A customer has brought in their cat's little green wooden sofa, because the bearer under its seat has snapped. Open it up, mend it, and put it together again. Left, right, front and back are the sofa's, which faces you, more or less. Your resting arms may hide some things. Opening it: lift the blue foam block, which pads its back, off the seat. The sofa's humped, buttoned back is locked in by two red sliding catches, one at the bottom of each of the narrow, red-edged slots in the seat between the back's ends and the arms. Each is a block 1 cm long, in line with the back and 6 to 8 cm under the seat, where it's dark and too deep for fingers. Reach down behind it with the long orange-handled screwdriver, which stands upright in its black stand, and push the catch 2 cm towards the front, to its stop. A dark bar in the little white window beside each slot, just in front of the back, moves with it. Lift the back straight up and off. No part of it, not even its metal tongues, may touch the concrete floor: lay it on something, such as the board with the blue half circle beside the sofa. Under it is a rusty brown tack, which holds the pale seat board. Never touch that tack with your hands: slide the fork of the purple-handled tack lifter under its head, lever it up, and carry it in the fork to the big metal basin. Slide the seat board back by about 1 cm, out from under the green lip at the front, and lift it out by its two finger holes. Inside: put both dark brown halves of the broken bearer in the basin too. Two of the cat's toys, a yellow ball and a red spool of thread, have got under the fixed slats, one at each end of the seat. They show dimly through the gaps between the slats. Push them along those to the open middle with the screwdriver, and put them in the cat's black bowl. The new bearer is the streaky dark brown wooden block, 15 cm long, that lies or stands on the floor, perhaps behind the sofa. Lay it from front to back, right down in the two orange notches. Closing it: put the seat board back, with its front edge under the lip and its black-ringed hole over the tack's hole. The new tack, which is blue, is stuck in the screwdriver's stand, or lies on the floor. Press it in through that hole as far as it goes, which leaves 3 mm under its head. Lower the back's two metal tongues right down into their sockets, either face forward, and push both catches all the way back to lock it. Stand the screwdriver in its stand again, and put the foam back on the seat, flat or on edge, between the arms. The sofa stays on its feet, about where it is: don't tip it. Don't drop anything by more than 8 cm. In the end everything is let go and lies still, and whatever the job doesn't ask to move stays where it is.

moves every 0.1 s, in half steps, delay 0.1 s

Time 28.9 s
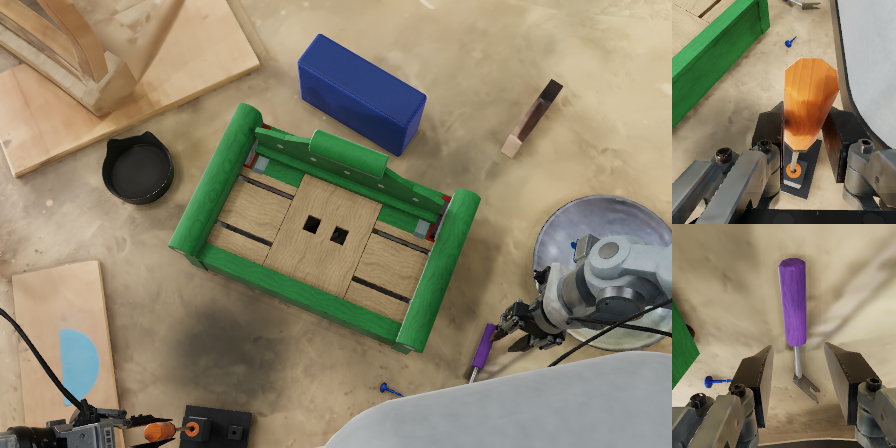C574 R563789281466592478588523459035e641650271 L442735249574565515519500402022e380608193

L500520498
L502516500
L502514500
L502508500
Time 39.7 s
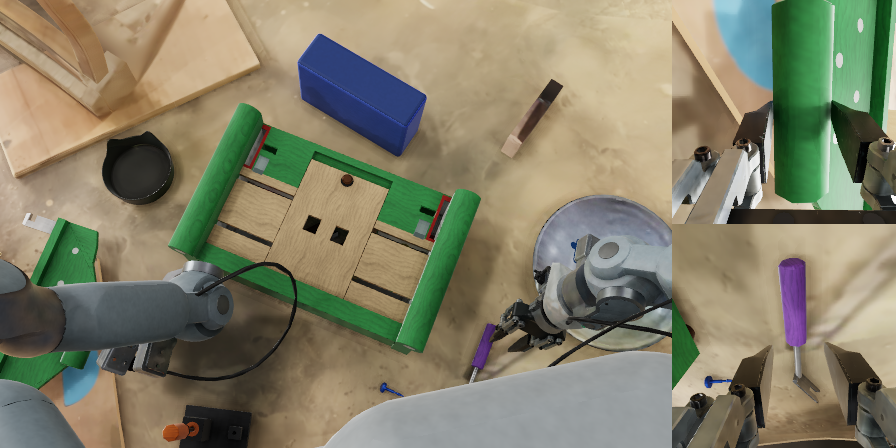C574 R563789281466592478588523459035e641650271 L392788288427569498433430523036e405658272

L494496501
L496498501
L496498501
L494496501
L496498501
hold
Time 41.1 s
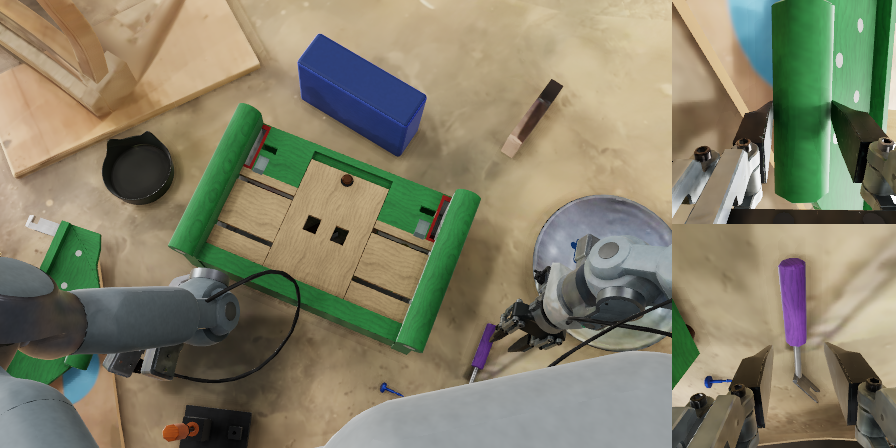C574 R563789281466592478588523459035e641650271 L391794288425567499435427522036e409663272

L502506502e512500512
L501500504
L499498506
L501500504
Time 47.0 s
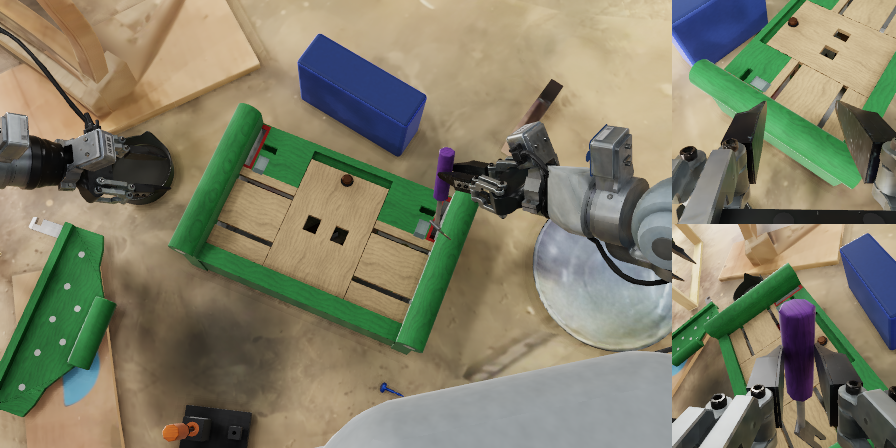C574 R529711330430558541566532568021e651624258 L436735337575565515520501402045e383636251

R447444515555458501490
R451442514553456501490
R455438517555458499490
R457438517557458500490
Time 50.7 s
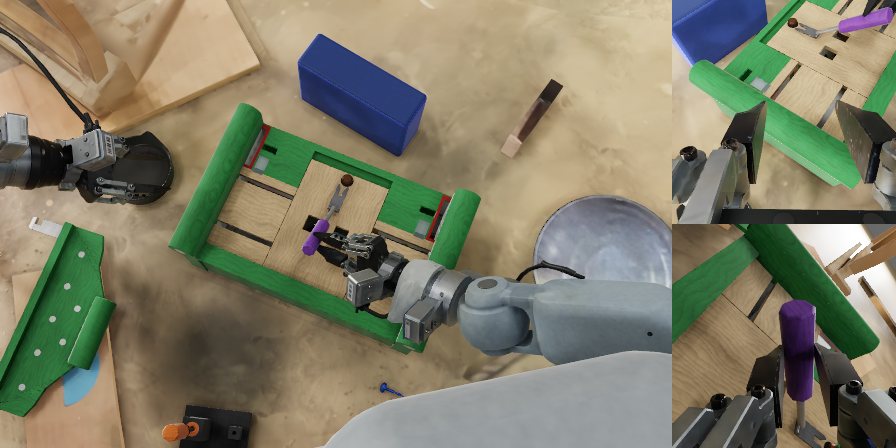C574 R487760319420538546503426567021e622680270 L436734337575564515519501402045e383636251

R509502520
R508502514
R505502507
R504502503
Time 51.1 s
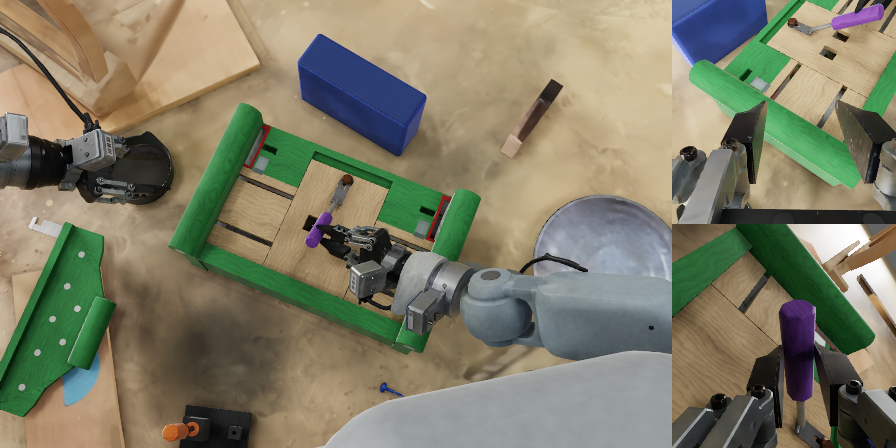C574 R489760322420539546503426567021e622679270 L436734337575564515519501402045e383636251

R504502503
R504502503
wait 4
R503502507500502502490
R504502511
R504502511
R505502509502502502490
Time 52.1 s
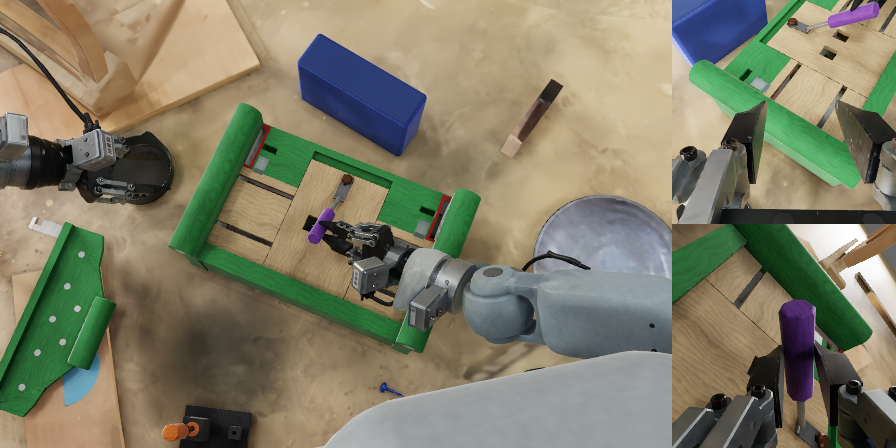C574 R490760324420538547504426567021e622679270 L436734337575565515519501402045e383636251

R501506504506502499490
R498510498509500497490
R493512491511500496490
R494516489515500493490
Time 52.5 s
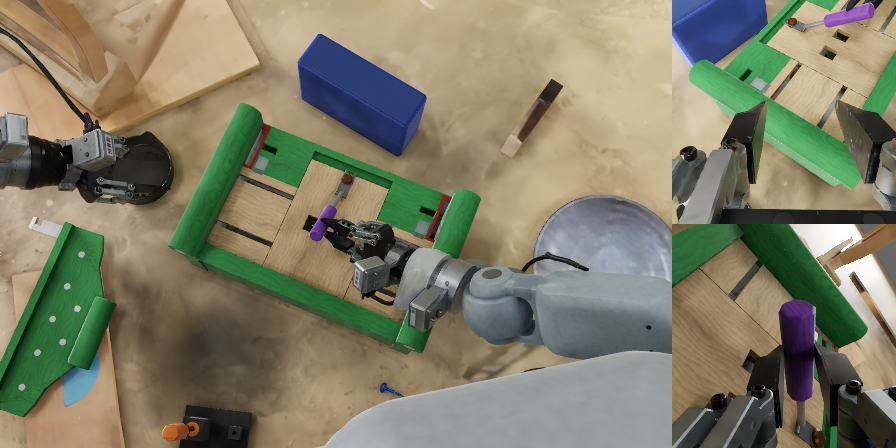C574 R490761325421537550504423563021e621680270 L436734337575565515519501402045e383636251

R492516486517500493490
R494518485517500493490
R494520485518500491490
R494522485520500491490
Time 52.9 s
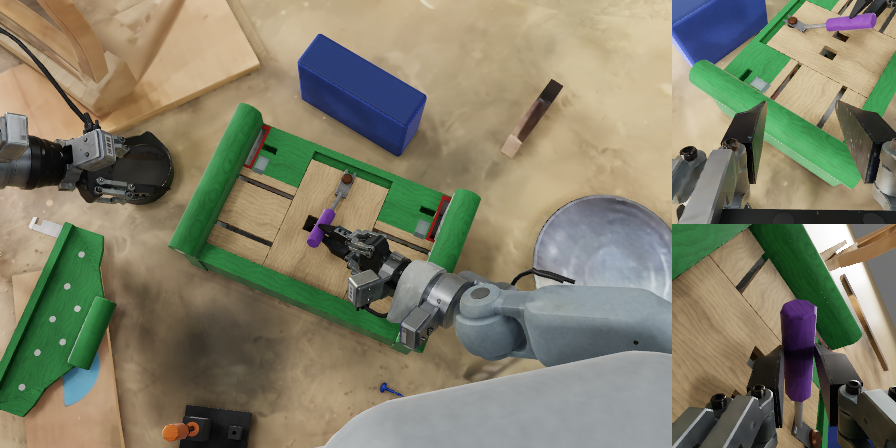C574 R489763323423534554500415553021e618683269 L436734337575565515519501402045e383636251

R494524485520500491490
R494524485520500489490
R496508489514498492490
R497490491509498495490
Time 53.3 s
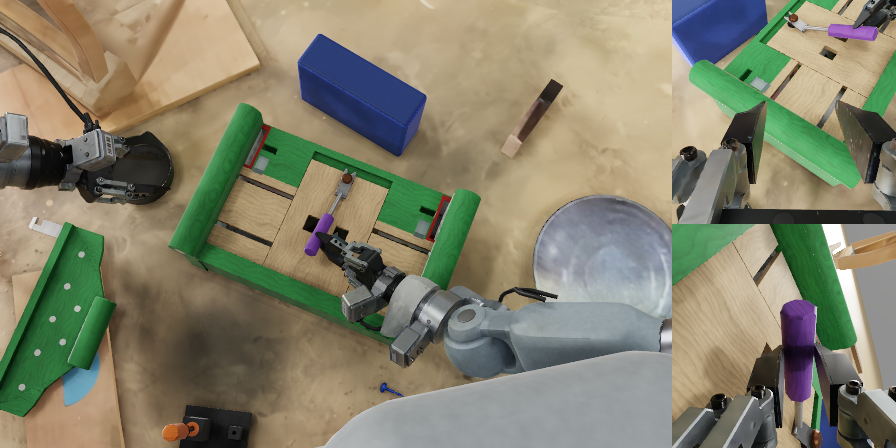C574 R488767321425531559494408540021e615686268 L436734337575565515519501402045e383636251

R499468494
R495452495
R492446497
R490444496
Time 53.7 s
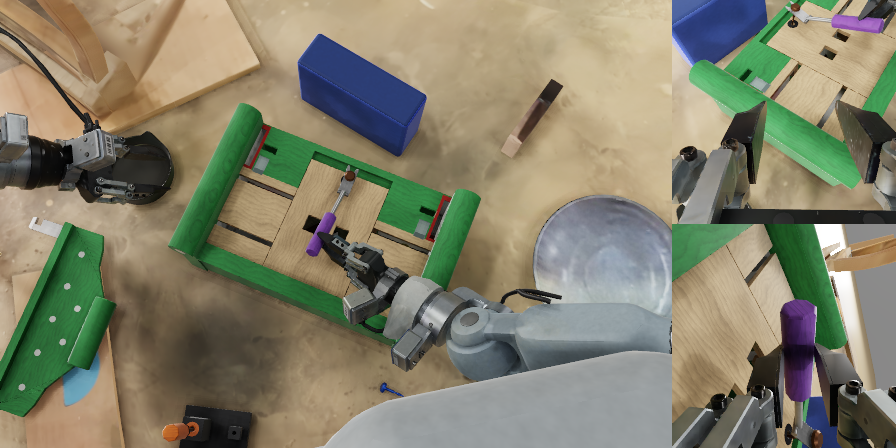C574 R489762321426531560492408537021e617684268 L436734337575565515519501402045e383636251

R492462497
R492480499e504502490
R494494497e500504490
R497496495
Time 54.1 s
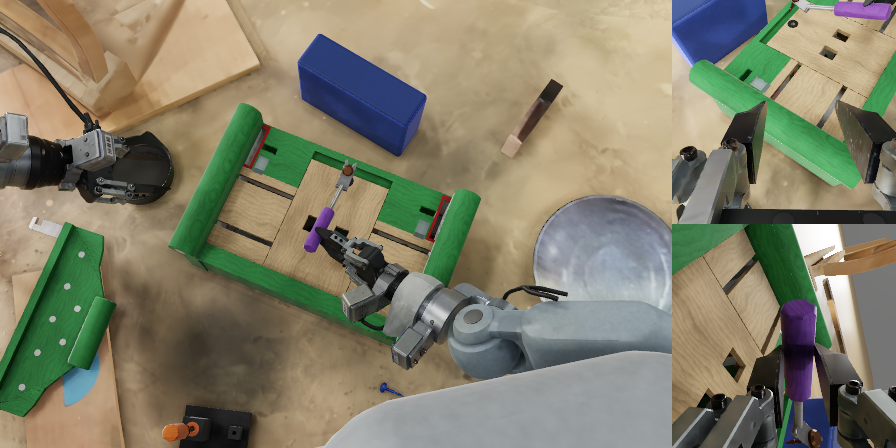C574 R489757321426530560492407537021e619683268 L436734337575565515519501402045e383636251

R495496495
R495496495
R494496497
R496496497
R496498497
hold
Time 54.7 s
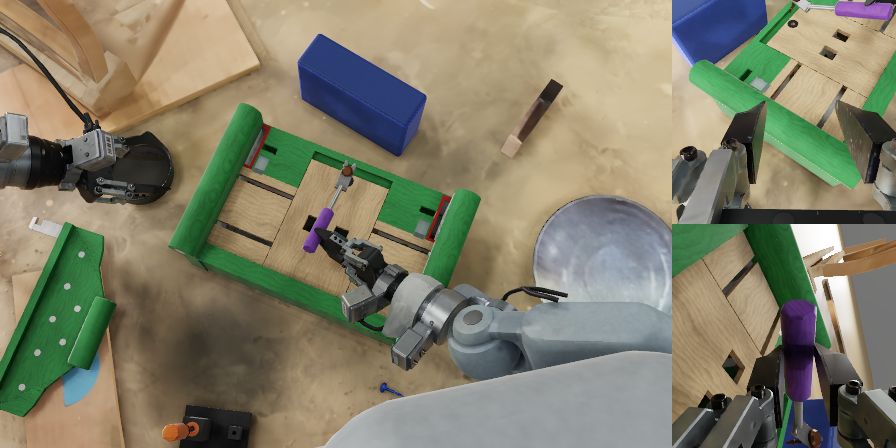C574 R488756321425530559492407537021e620683268 L436734337575565515519501402045e383636251

hold
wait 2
R515486519498510500490
R528474537498518498490
R545458556498526498490
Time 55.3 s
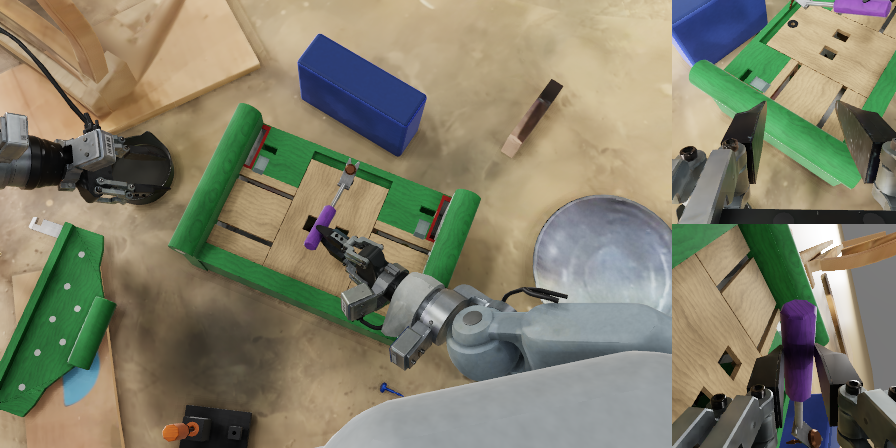C574 R490755323428531563494408538021e620682267 L436734337575565515519501402045e383636251

R557450567498532498490
R566446566497534495490
R569446561497532495490e522494467
R579454546497528495490e529488458
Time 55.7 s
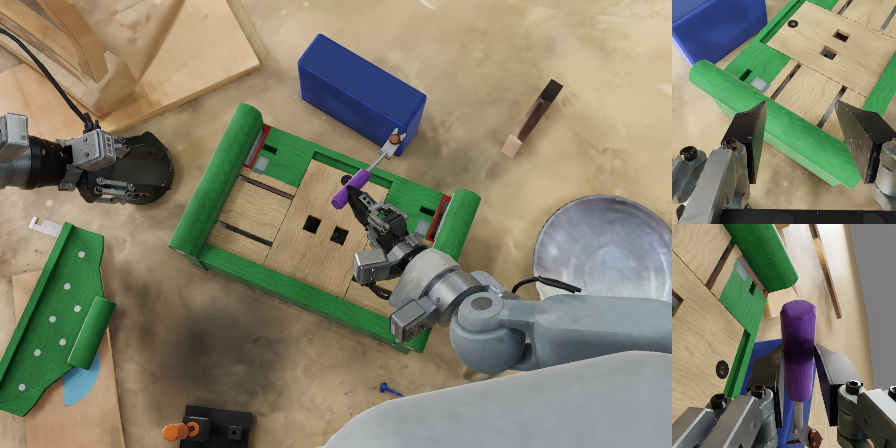C574 R502746336445534577499408540021e624680264 L436734337575565515519501402045e383636251

R594466534495528495490
R602484511493522493490
R601492493493516493490
R606504486493516493490
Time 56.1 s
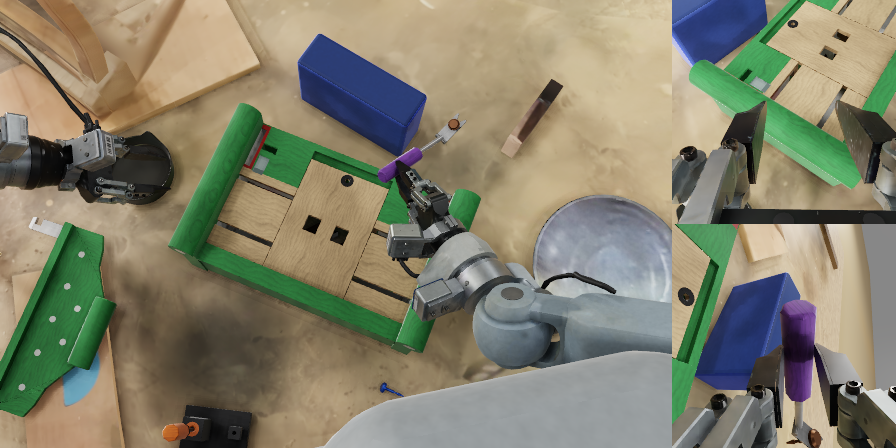C574 R521740341461539584502410543021e631675256 L436734337575565515519501402045e383636251

R606508486493518493490
R606512486491518492490
R608512484491518494490e532458453
R608514486493512495490
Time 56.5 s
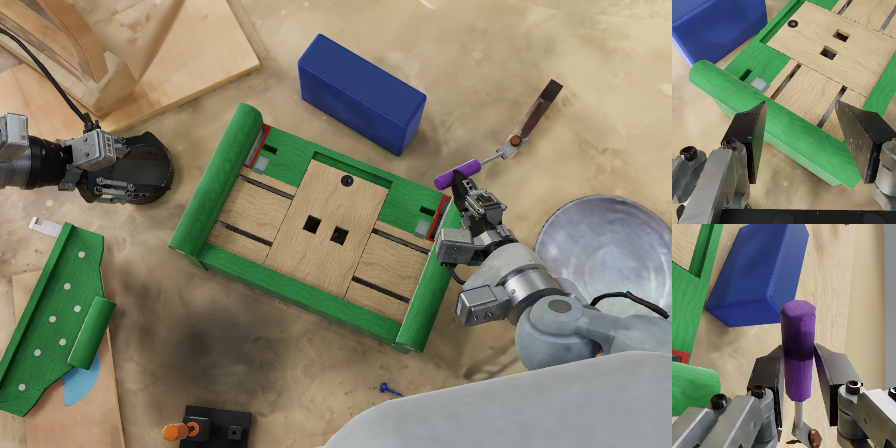C574 R543742338474545585504412548021e639668244 L436734337575565515519501402045e383636251

R604518487493506493490
R604524485492500490490
R602526485493496493490
R598538470493500493490e524440490
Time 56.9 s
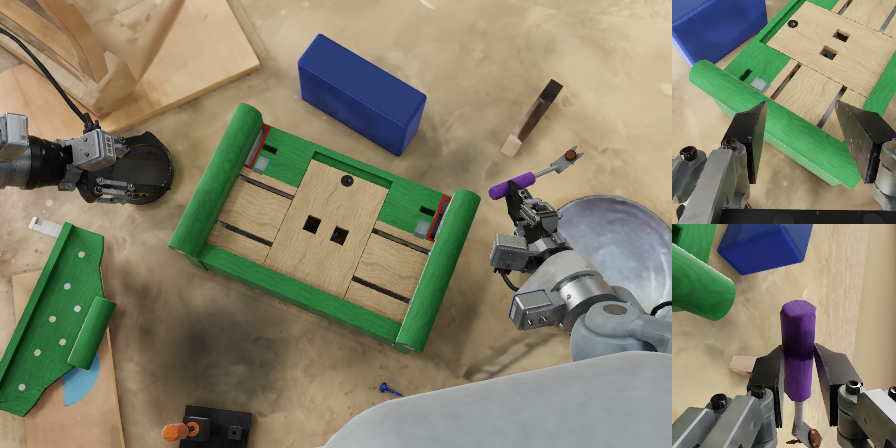C574 R563746335478551583502415552021e646655241 L436734337575565515519501402045e383636251

R591548457493504493490e514462480
R574558438493510495490
R566562432493516495490
R550566423492520497490
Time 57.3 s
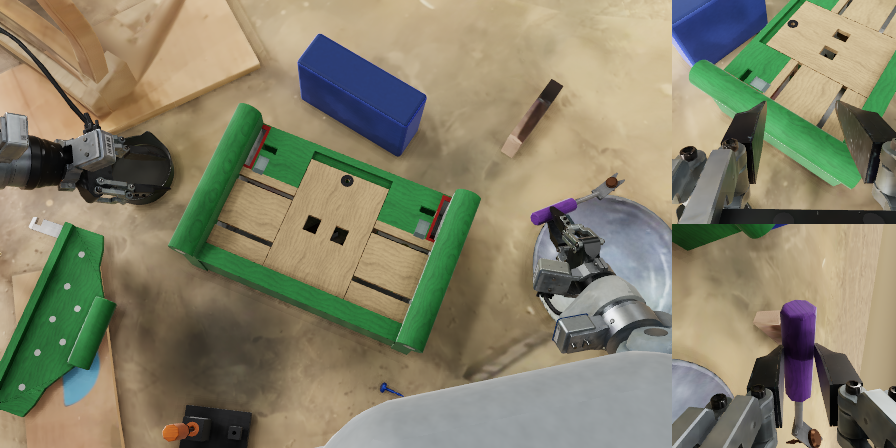C574 R580755326484554582501417555021e649648237 L436734337575565515519501402045e383636251

R546566419494520497490
R543558428489518506490
R545550441485516516490
R537518476483508528490
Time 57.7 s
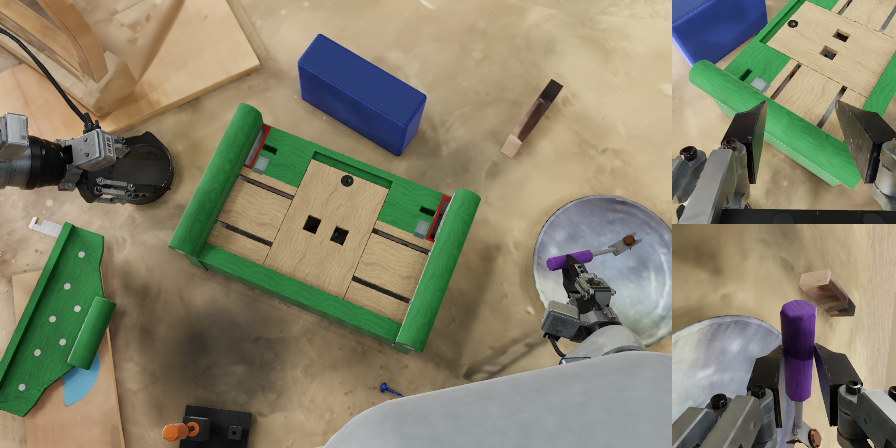C574 R588767310492559580512421560021e648651231 L436734337575565515519501402045e383636251

R533502496480502535490
R535486518481500541490
R538486517476500545490
R547486520479498541490
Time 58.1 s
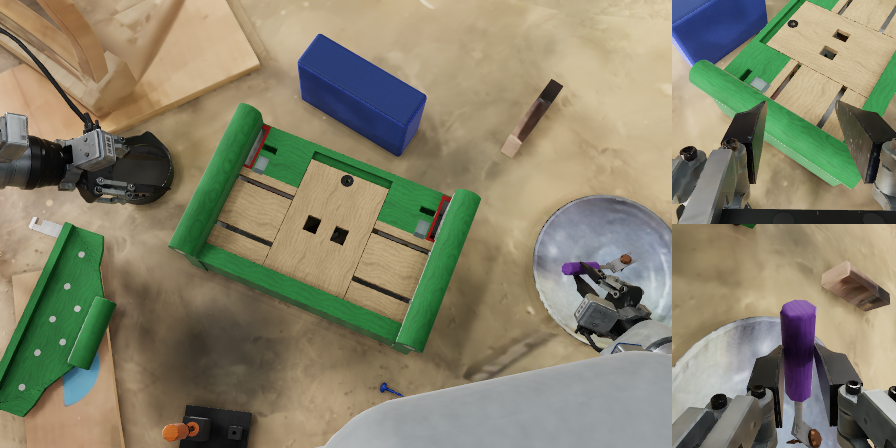C574 R593767309475567570536439570021e651639237 L436734337575565515519501402045e383636251

R550488525481498539490e504454535
R555492522479498537490
R558490526481500537490
R558490528481500537490
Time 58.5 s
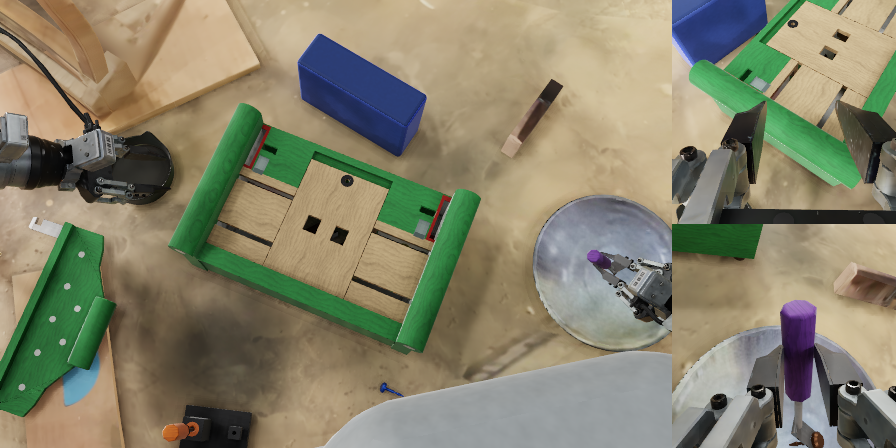C574 R600765312452565559551466579021e653630245 L436734337575565515519501402045e383636251

R560490531482500535490
R556488530484500534490
R554490530487502530490
R537496521493502515490e492546474
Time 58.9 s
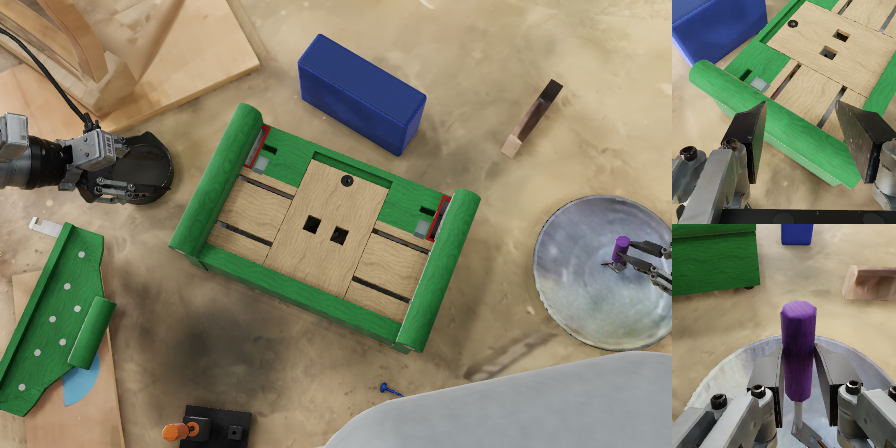C574 R608762316434557549556494582021e652636242 L436734337575565515519501402045e383636251

R522498514e497518483
R507498505
hold
hold
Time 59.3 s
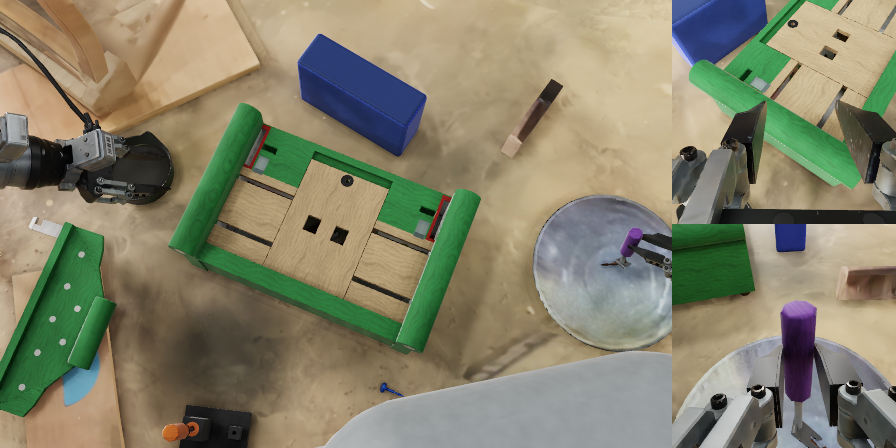C574 R612762318432555549557497582021e651640240 L436734337575565515519501402045e383636251

hold
R502474500
R500450500
R503418517499516504490
R503408529487532506490e495354609
R491448505487518502490
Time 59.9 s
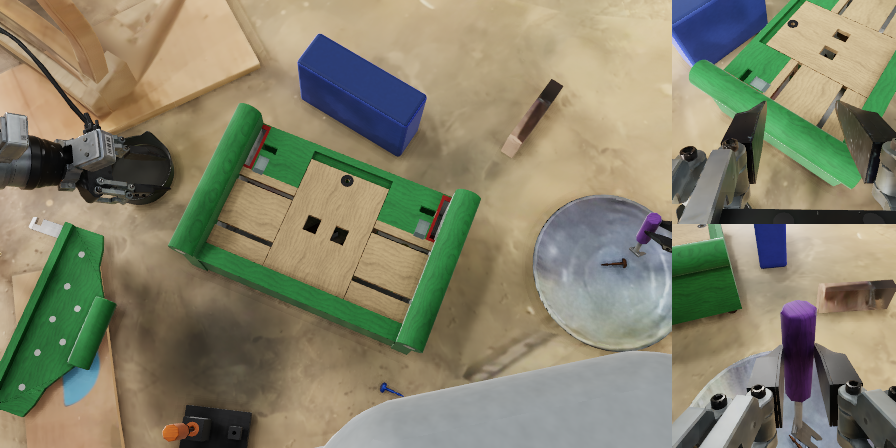C574 R615752321436554555563497578021e653628246 L436734337575565515519501402045e383636251

R497474491496508499490e497456516
R498492487
R496496497
R498496502e502506490
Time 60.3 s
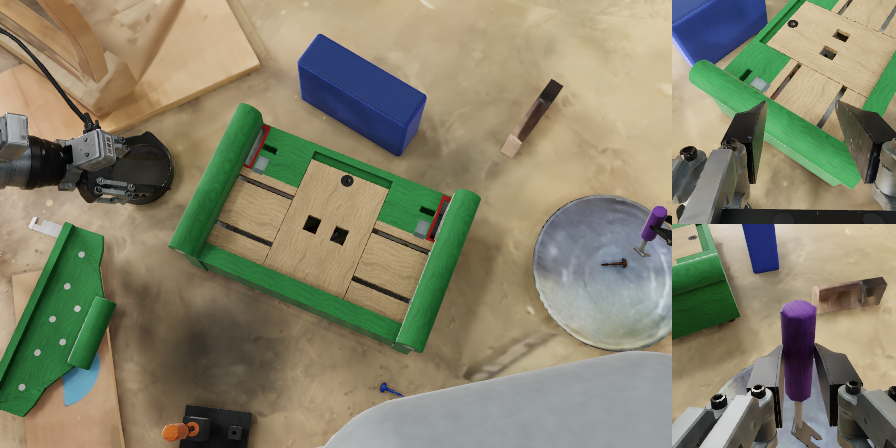C574 R614745321440557556569501572021e652616255 L436734337575565515519501402045e383636251

hold
hold
hold
hold
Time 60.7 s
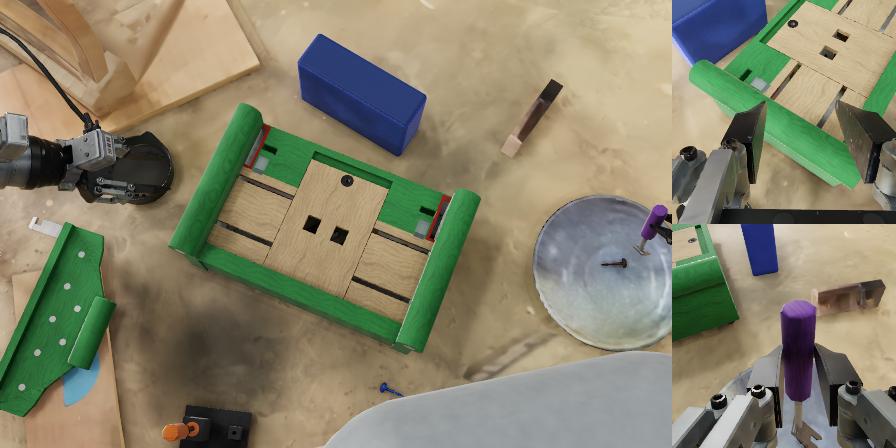C574 R614745322440556557569501572021e652616254 L436734337575565515519501402045e383636251

hold
hold
hold
hold
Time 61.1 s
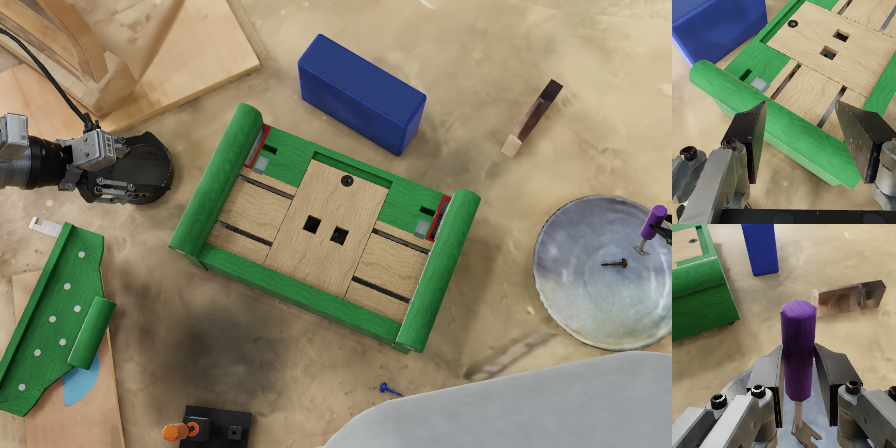C574 R614745322440556557569501572021e652616254 L436734337575565515519501402045e383636251

hold
hold
hold
hold
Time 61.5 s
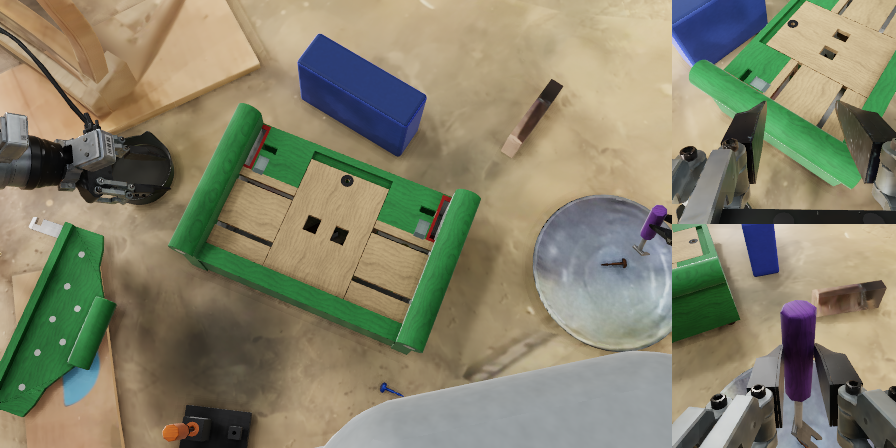C574 R614745322440556557569501572021e652616254 L436734337575565515519501402045e383636251

R482510489487510502490
R463522477473518503490
R432532460456528507490
R417538453446538505490
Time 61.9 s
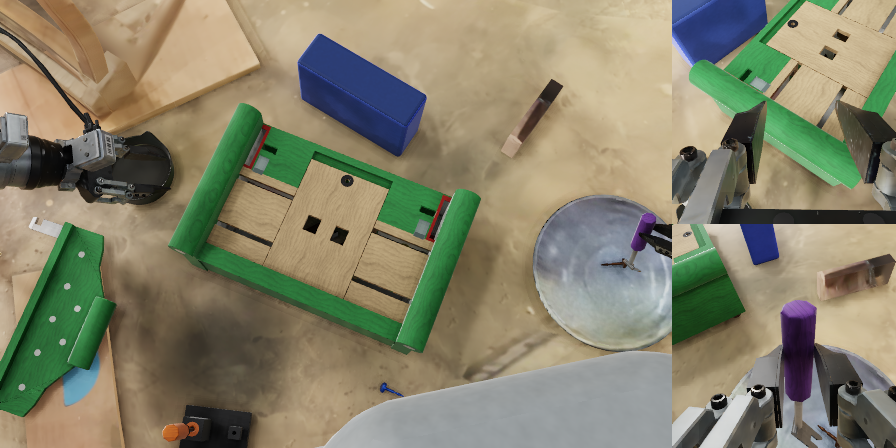C574 R610749318445564554576511564021e652615253 L436734337575565515519501402045e383636251

R402536447444538509490
R400536446444538509490
R403538449444538507490
R395538447444538509490
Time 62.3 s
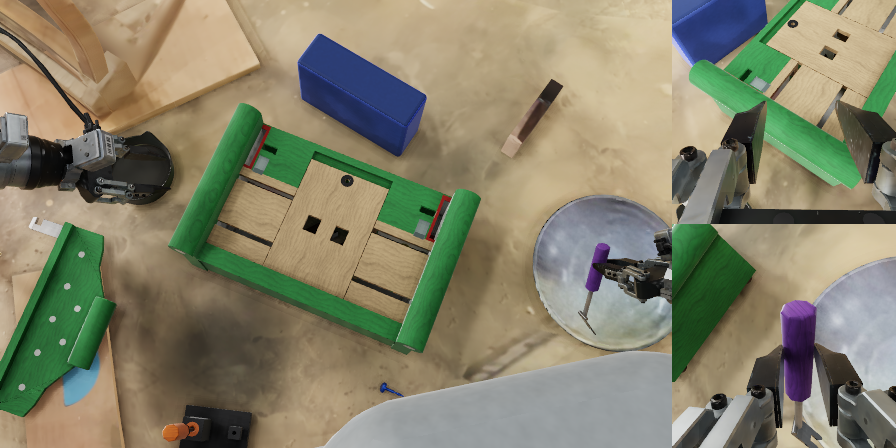C574 R594759307457583537590534528021e652615253 L436734337575565515519501402045e383636251

R401538448444538509490
R407540450446538509490
R415544453448542507490
R421548452448544505490
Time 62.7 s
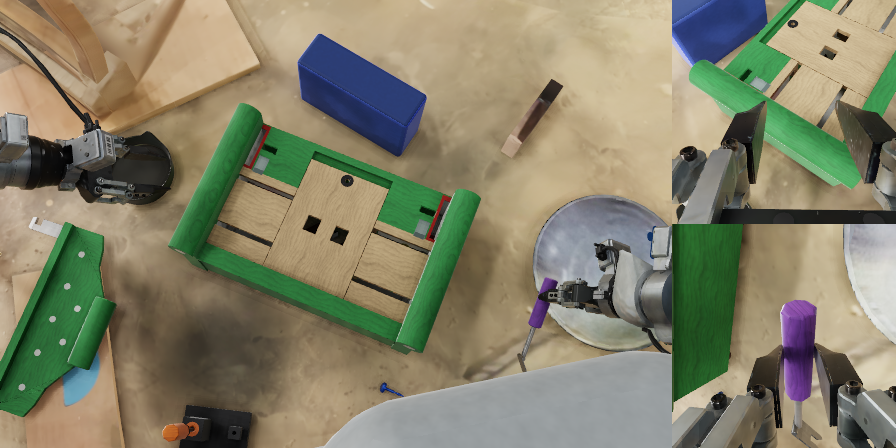C574 R575769295460591512589541483021e651628256 L436734337575565515519501402045e383636251

R437558455453548504490
R448566459459552503490
R474582463470556499490
R492594466477556494490
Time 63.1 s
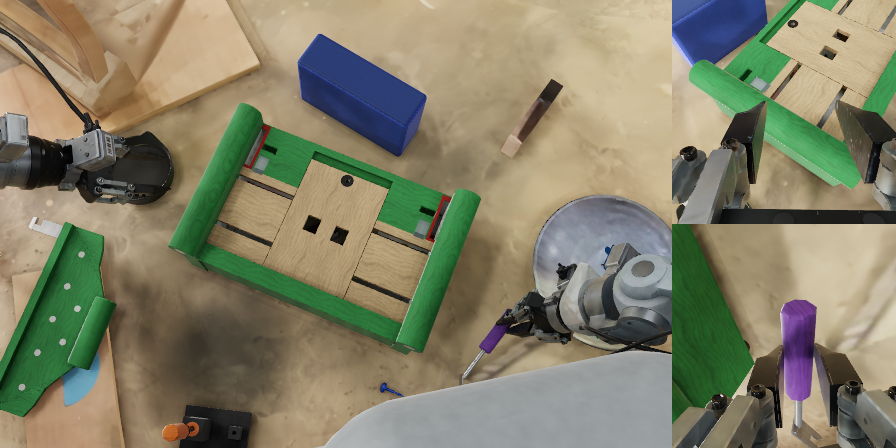C574 R562781286459591498573532439021e647645258 L436734337575565515519501402045e383636251

R504590474487534496490e478572472
R504580487494512497490e477566470
R510558500
R506540501
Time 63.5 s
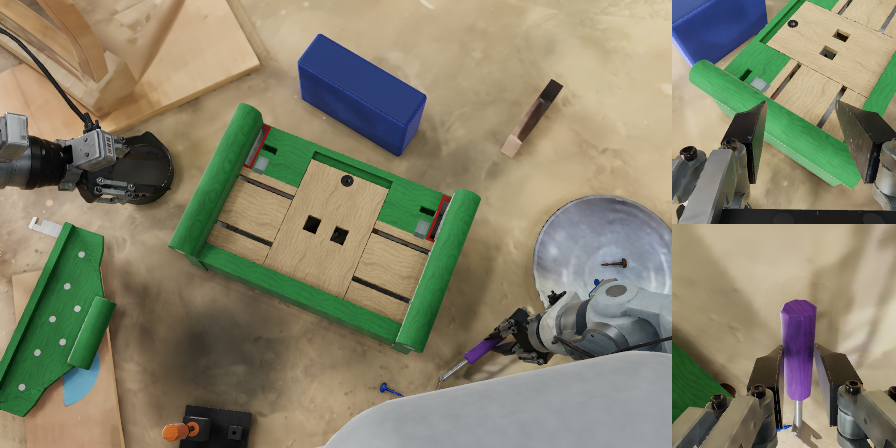C574 R561798282460592499558524423021e643659255 L436734337575565515519501402045e383636251

R504520503
R500506500
hold
hold
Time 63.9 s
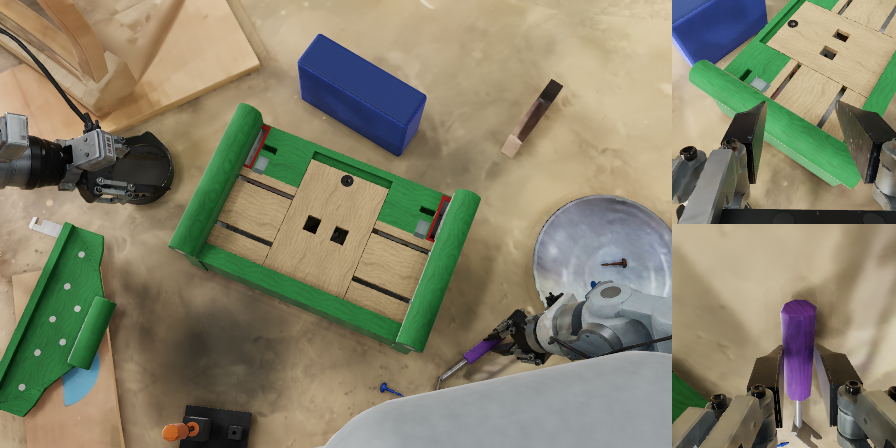C574 R562802282461592499558524422021e641662255 L436734337575565515519501402045e383636251

R500500500500498502514
R500500500500498500507
hold
hold
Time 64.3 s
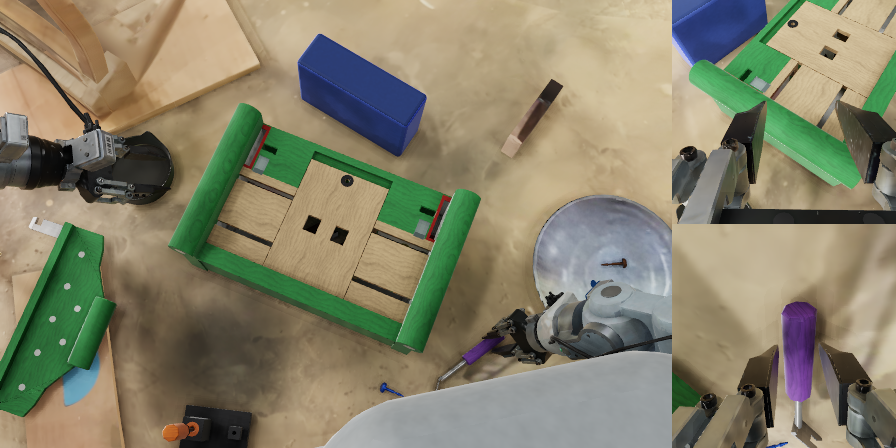C574 R562802283461592499559524423028e641662255 L436734337575565515519501402045e383636250

hold
hold
R498474500 L521512496498490502500
R500450500 L542526493495480505500
R503420527505496493500 L585544478488468510500
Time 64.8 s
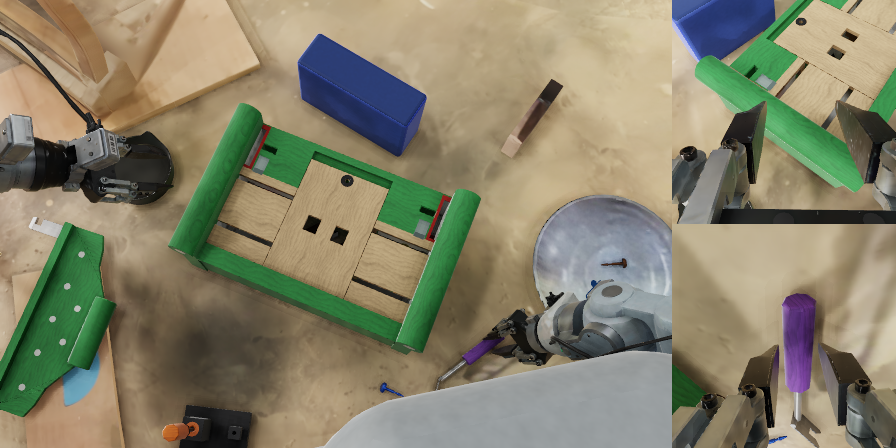C574 R562799282461592498559523423028e642660255 L437736338572566520526500403045e382636249

R506400550510490488500 L614556475486456512500
R501396587520482479500e513464506 L639560461486454512500
R508404609524478470500e502488513 L641564459483452513500
R502404618523478472500 L645562458483450513500e525574521
